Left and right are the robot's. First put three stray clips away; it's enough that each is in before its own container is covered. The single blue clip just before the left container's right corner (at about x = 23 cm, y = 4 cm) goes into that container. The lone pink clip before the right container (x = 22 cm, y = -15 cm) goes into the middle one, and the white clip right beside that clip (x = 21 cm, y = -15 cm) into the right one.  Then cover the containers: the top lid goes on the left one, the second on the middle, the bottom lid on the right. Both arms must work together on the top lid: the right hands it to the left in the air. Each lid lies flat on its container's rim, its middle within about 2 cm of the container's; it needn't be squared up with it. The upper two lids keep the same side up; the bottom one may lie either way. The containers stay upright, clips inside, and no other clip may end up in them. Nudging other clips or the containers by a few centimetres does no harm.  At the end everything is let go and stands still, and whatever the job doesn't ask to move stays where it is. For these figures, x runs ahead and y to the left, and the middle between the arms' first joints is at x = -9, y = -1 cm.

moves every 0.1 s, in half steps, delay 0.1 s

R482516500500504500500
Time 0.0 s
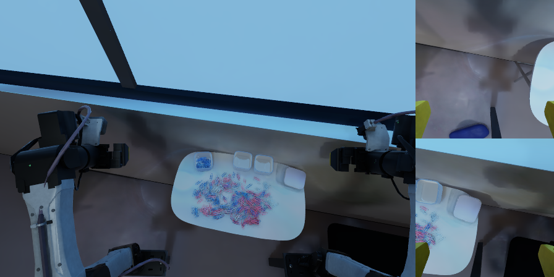C562 R605651312499589545600501500094 L428649313499588548600501502094

R464534501502506500500
R448548501502512500460
R447548495504518499460
R455542494506522499469
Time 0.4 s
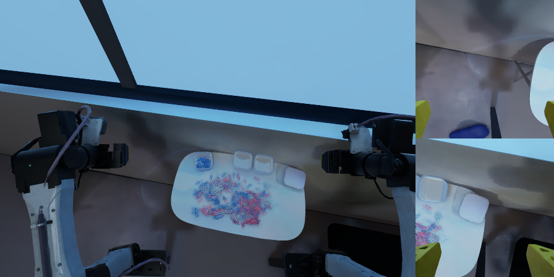C562 R597660312499590544600501501055 L428649313499588548600501502094

R459544495506526499488
R455546498506528499494
R458546500506526499500
R458546500506528499500
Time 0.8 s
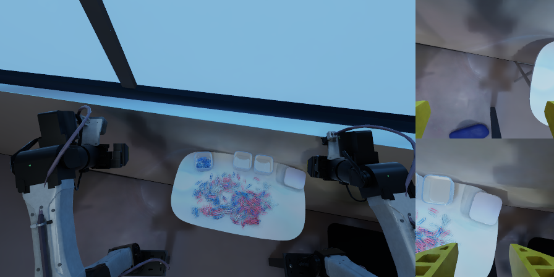C562 R587670312502590544600501494043 L428649313499588548600501502094

R458546500508528499500
R458544502508528499500
R458546502508528499500
R456550506508528499500
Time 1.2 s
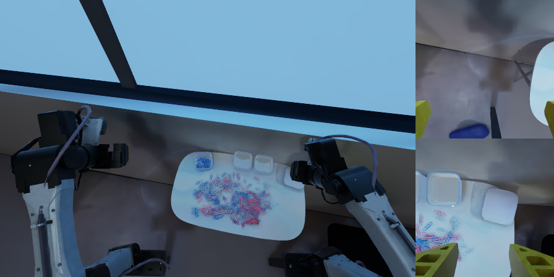C562 R578678311506589545599500486043 L428649313499588548600501502094

R458554506504528499500
R456556504504528497500
R454556506506528497500
R454554506508526499500
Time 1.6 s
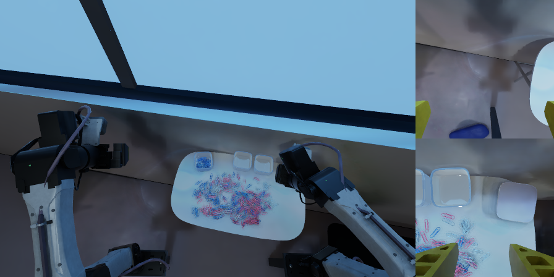C562 R569688311510589544598499478043 L428649313499588548600501502094

R456554506508526499500
R452554504508526499500
R454552506508526497500
R452554506508526497500
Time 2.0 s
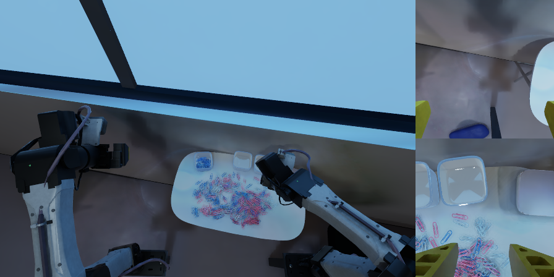C562 R559698311515589543595499470043 L428649313499588548600501502094

R453556508508526499500
R451550511510524501500
R462548517510520501500
R469542526512518500500
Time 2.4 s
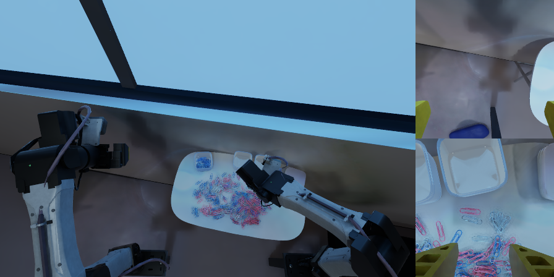C562 R552710311520589541592497461043 L428649313499588548600501502094

R478536529510514501500
R481528525510510501500
R487518526510508501500
R495512525510506501500
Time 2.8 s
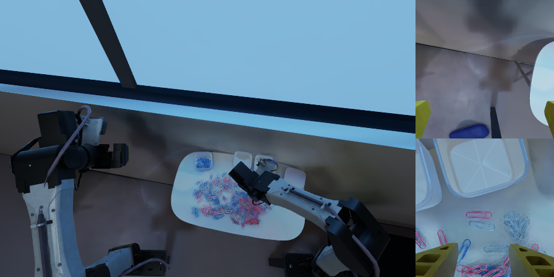C562 R550717313522588541590498456043 L428649313499588548600501502094

R501512524508504499500
R507510521508504499500
R511514519505504495500
R516516516503504494500
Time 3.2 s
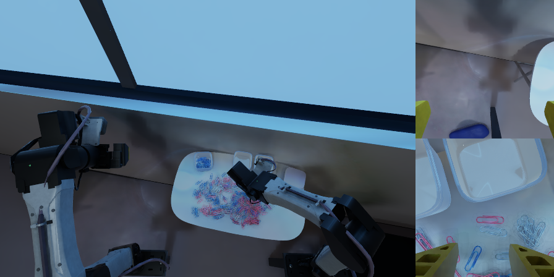C562 R548718315520588543590501456043 L428649313499588548600501502094

R519518518503504494500
R516514516503504496500
R516510512503504496500
R513506508503502494500
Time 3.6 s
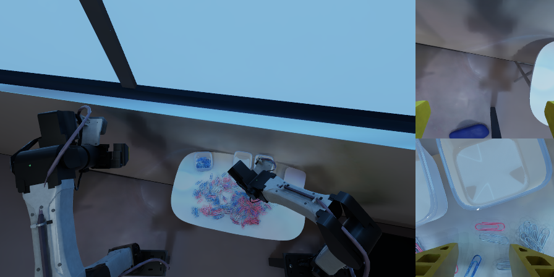C562 R549721316521588543589501455043 L428649313499588548600501502094

R511504509503502496500
R511504509503502496500
R511504509503502496500
R511502507
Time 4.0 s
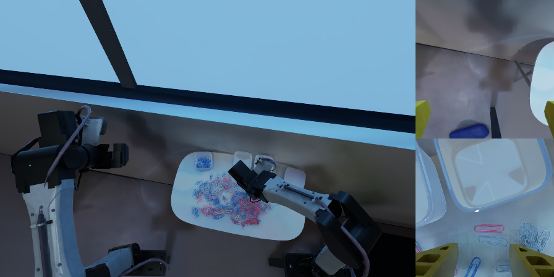C562 R550721317522588543589501454043 L428649313499588548600501502094

R507500505
R503500504
hold
hold
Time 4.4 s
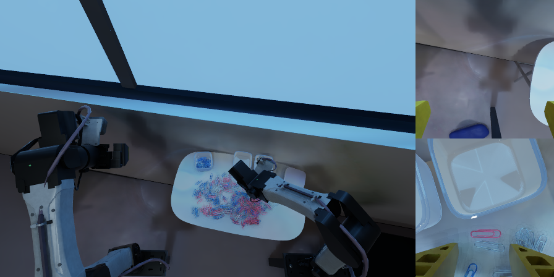C562 R551721317523587544589500454043 L428649313499588548600501502094

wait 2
R502502502
R504506501
R506510501
R508512499
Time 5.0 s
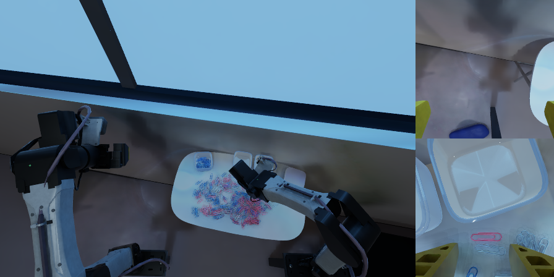C562 R551722318523587545589500454043 L428649313499588548600501502094

R509514505
R509514509
R507516509
R504518503
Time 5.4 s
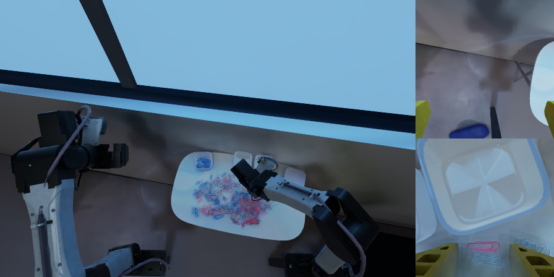C562 R552724320523586545588501453043 L428649313499588548600501502094

R502516498
R499512496
R499508496
R499508496
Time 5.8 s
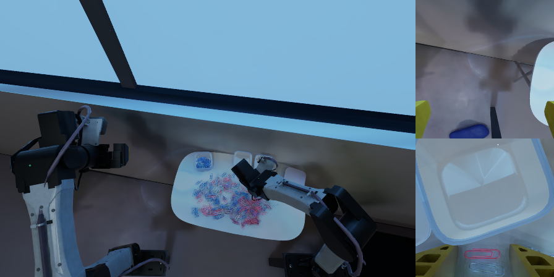C562 R553725320523586545589500454043 L428649313499588548600501502094

R499510496
R499510494
R499510494496502499495
R499510494496502499495
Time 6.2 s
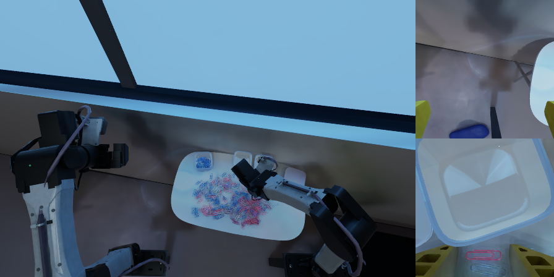C562 R553725321524586546589500454040 L428649313499588548600501502094

R497508494496500501494
R497508494494500501494
R497508492494500501494
R497508492494500501494
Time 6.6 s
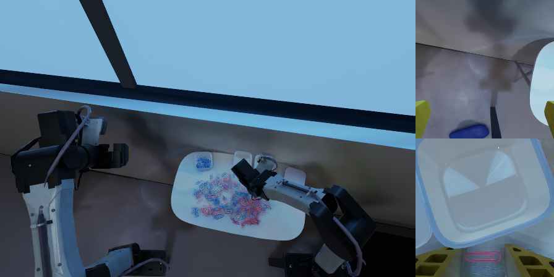C562 R553725321524586546589500454032 L428649313498588548600501502094

R497508494496500503494
R497508492496500503494
R497508492496500503495
R497508494496500503495
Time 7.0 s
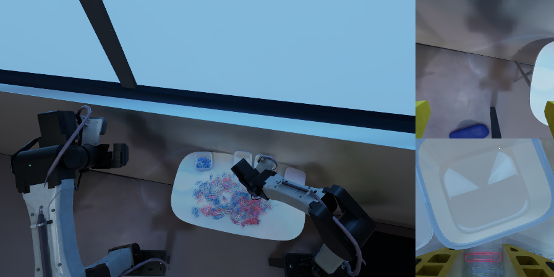C562 R553725321524586546588500453030 L428649313498588548600501502094

R496494497499500504507
R492482501503500506500
R490468503505500509500
R487456506510500513500
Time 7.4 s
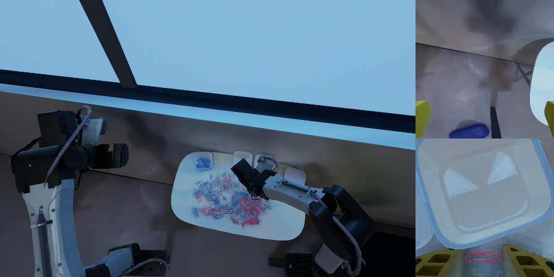C562 R553725321524586546588500453030 L428649313498588548600501502094

R487456508510500513500
R489458510510500511500
R491458511511500509500
R492458513513500506500
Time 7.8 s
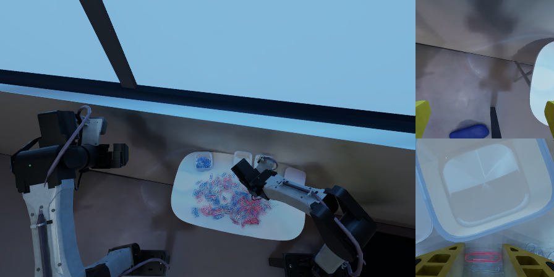C562 R552725320522587544589501453030 L428649313498588548600501502094

R492458513513500506500
R494458513513500506500
R494462513513500506500
R497474510508500503500
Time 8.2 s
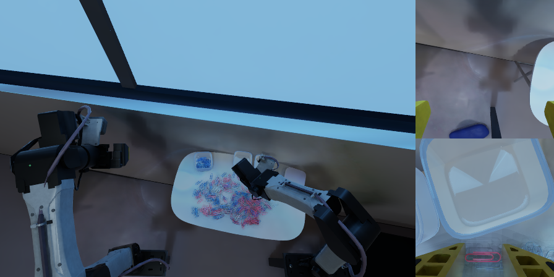C562 R551721321520586546588505454030 L428649313498588548600501502094

R501488506
R501496504
R501498504
R503498504
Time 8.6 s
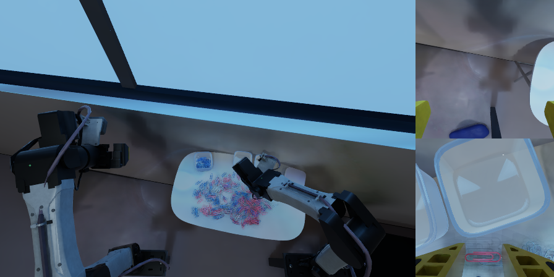C562 R551720321519586547588506454030 L428649313499588548600501502094

R501498504
hold
hold
hold
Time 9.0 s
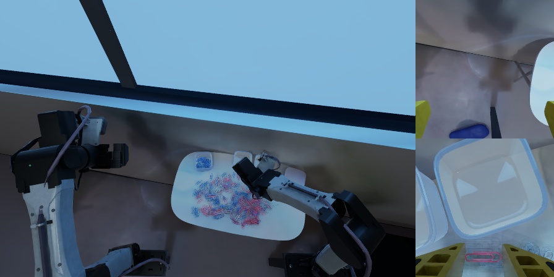C562 R552720321520586548588505453030 L428649313498588548600501502094

R490476503502492498500
R481452507503486496500
R461442527507478493500
R438438551513472494500
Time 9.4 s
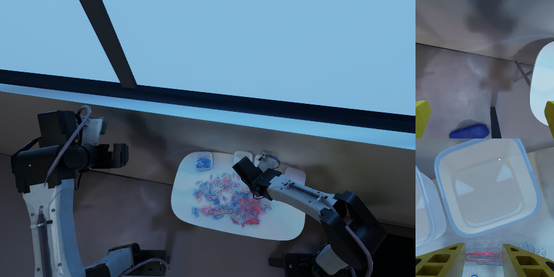C562 R550716322520585549590504457030 L428649313499588548600501502094

R442454546511474492500
R446486546504474487500
R447514543500476484500
R456526534498480484500
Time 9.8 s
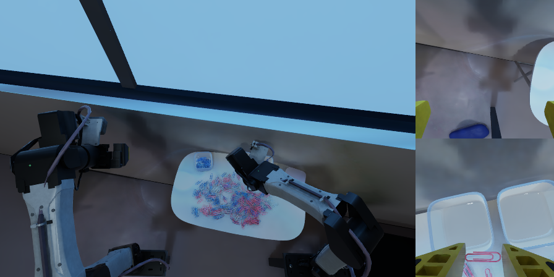C562 R541709331515581557595505468030 L428649313499588548600501502094

R474532530498486488500
R486534528499492494500
R493536525499494494500
R498532518497496494500
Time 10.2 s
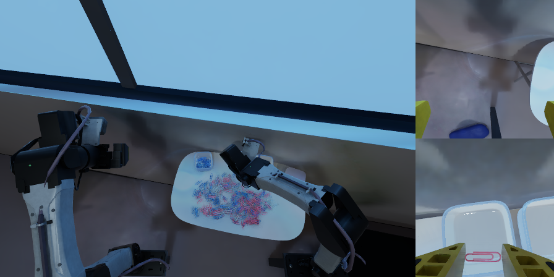C562 R538712335515580559596502473030 L428649313498588548600501502094

R502528516
R504522514
R502520512
R499516510498500498514
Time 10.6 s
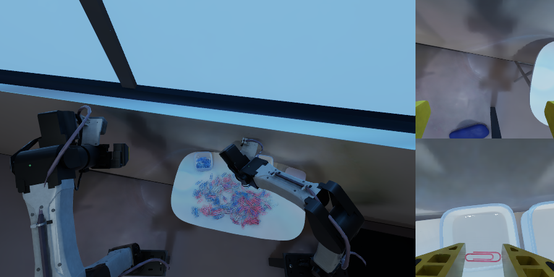C562 R538714336515580559597501474030 L428649313498588548600501502094

R499514510498500498507
R499512508
R497510504
R494498501
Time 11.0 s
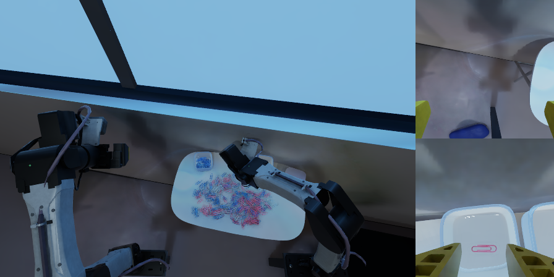C562 R538714336515580559597501474037 L428649313498588548600501502094

R490486497498498498500
R490488497
R492490501
R492494501
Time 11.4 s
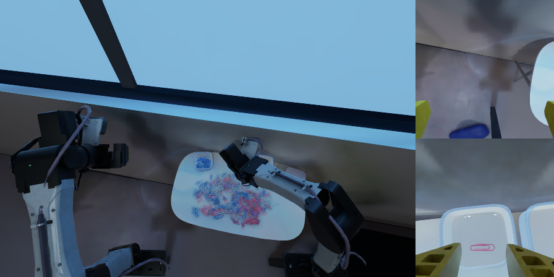C562 R538713336516580558597499474037 L428649313498588548600501502094

R490492501
R490494501
R490492501
R492496501
R494498499
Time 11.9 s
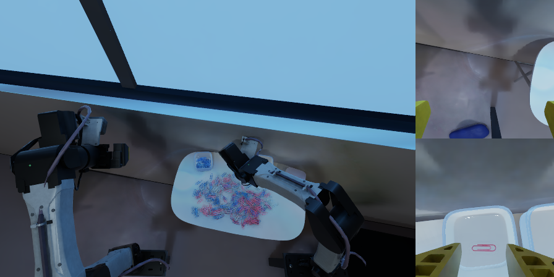C562 R538712336516580558597500474037 L428649313498588548600501502094

R496500499
hold
hold
hold
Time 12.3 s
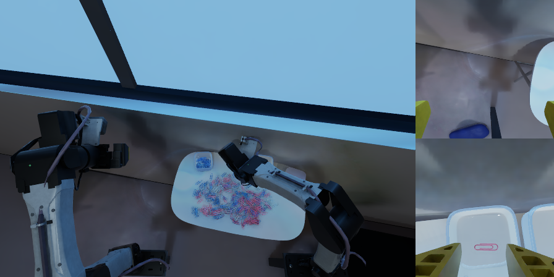C562 R537711336515580558597500475037 L428649313498588548600501502094

hold
R502486482498504500500
R503468463496508503500
R511470444497520506505
R516472437500532512505
R518482451502532512500
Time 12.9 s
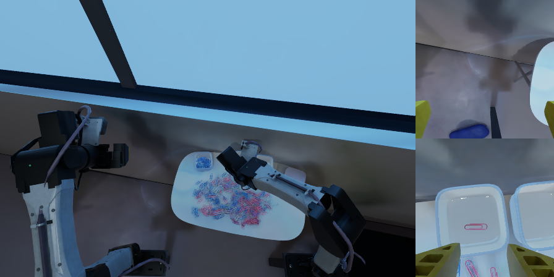C562 R539709327520583552595496470042 L428649313498588548600501502094

R527504446499538510500
R540520434495542509500
R537520443497536506500
R540530454497536506500
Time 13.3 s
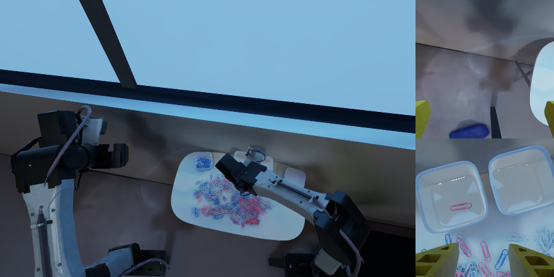C562 R542710319526585546589498454042 L428649313498588548600501502094

R542538466497532506500
R546544466495530505500
R542538468494526503500
R532534482497518504500
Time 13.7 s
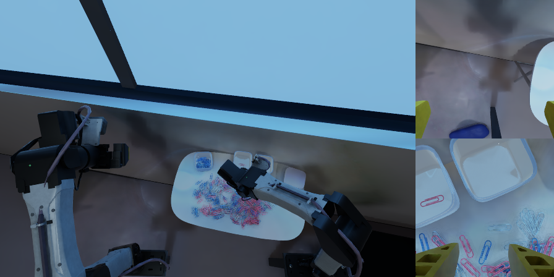C562 R546714314530586542582499443042 L428649313498588548600501502094

R527534492496512503500
R528534496496508503500
R528534498494508501500
R529536494494506499500
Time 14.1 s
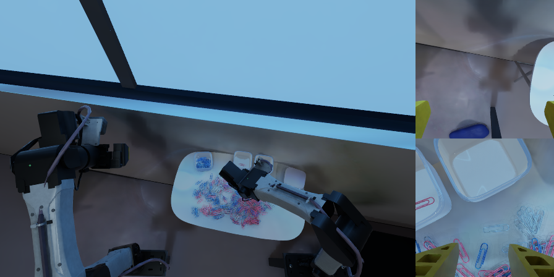C562 R547717315529586542580502440042 L428649313498588548600501502094

R527538494494506497500
R529542492492504497500
R529540494491504495500
R529538490491504495500
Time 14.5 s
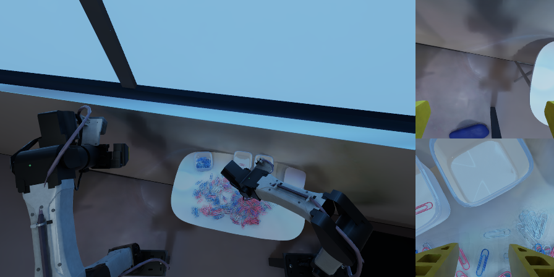C562 R548718316529586542579504439042 L428649313498588548600501502094

R525536489491502493500
R522534487491502493500
R523532489491502493500
R523530489491502495500
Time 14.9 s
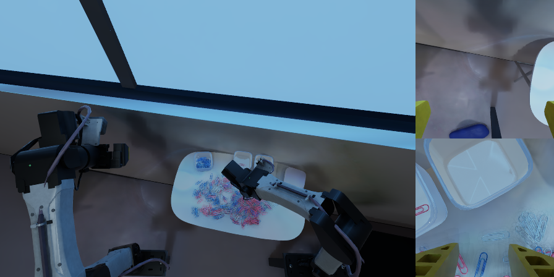C562 R548719316529586542579503439042 L428649313498588548600501502094

R523530489491502495500
R519526489491502495500
R511516492494500497500
R506506497
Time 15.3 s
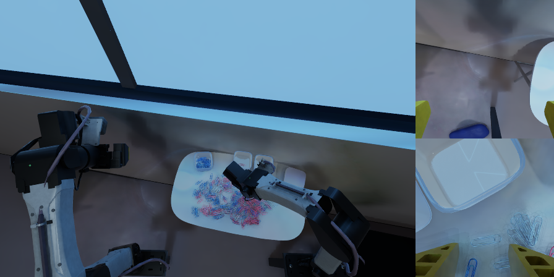C562 R551722315531587539578499438042 L428649313498588548600501502094

hold
hold
hold
hold
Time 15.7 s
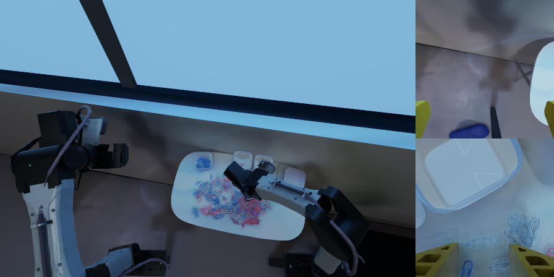C562 R551723315531587538579498438042 L428649313498588548600501502094

R498500500502492502500
R500500498502482502500
R501498496500474500500
R499486496500472500500
R501486504500478500500
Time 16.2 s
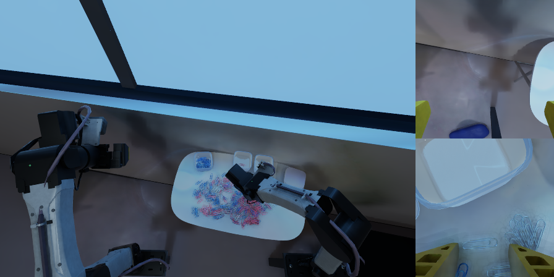C562 R551725314528587541584499446042 L428649313498588548600501502094

R502492512502486500500
R502498514502492502500
R503502510
R504504501
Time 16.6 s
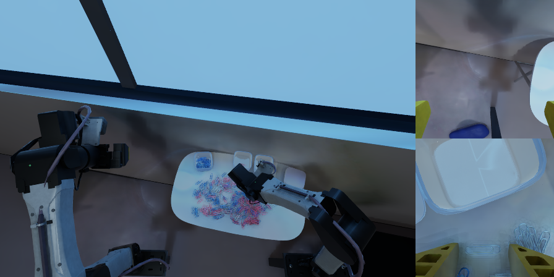C562 R551725316525587544587500451042 L428649313498588548600501502094

R504506497
R503508496
R503510494
R505510493
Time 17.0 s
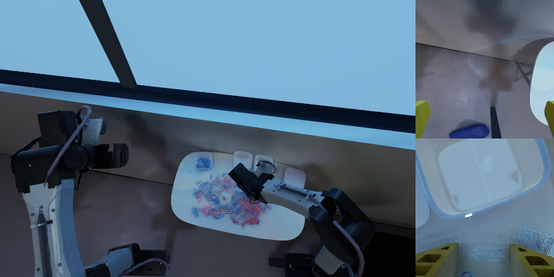C562 R551725317524586544588500452042 L428649313498588548600501502094

R505510493
R505510493496502501495
R505510491496502501495
R503510492496502501494
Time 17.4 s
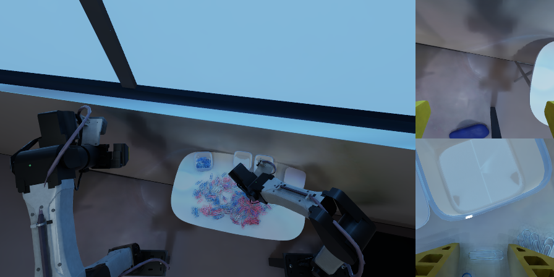C562 R552725317525586545588500452039 L428649313498588548600501502094

R503510492496500501494
R503510492496500501494
R501508492494500501494
R501508492494500501494
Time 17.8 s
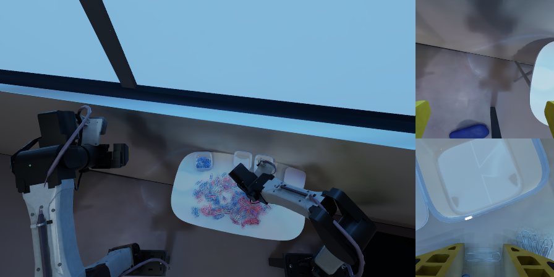C562 R552725317525586545588500452030 L428649313498588548600501502094

R501508492496500501494
R501508494496500501495
R501508494496500501495
R497494496498500502507
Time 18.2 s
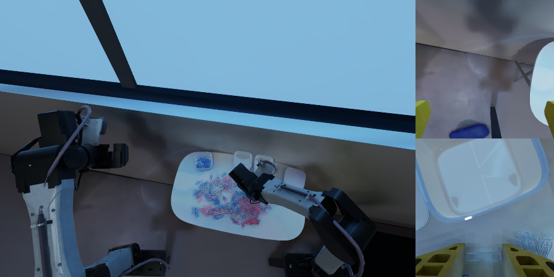C562 R552725317525586545588500452030 L428649313498588548600501502094

R494482499501500506500
R492470503505500509500
R489456506508500513500
R489458506510500511500
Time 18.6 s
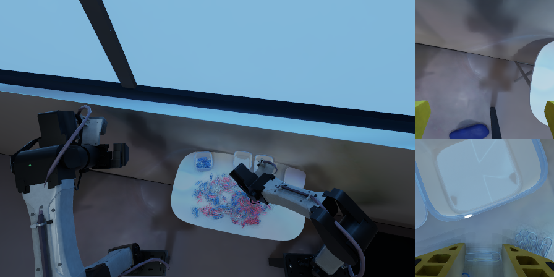C562 R552725316523587544588501452030 L428649313498588548600501502094

R489460512511500507500
R492462515511502505500
R492464515510502503500
R492464517512502502500
